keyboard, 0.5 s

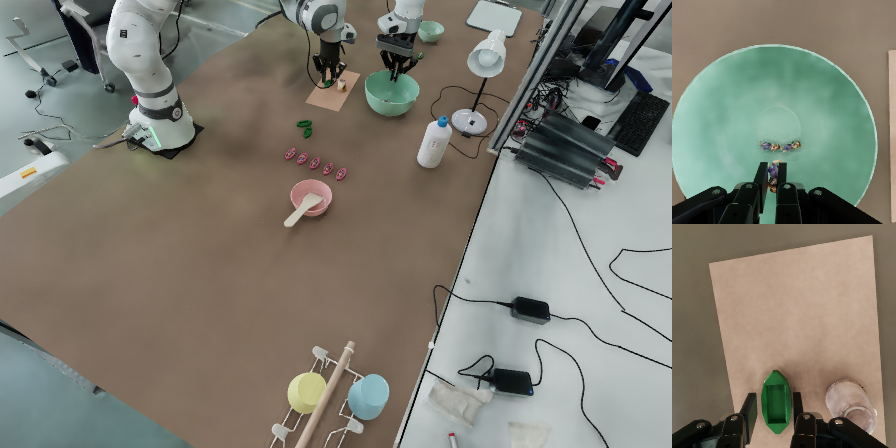R 24 863 1288, -1 100 0, 90 1 -44, 34. L 257 754 1169, -1 100 0, -90 -1 43, 11. Camera 883, 5 82 57, 100 -6 0

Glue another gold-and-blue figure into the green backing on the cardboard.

R> a4 r28 s15 z3 L> x11
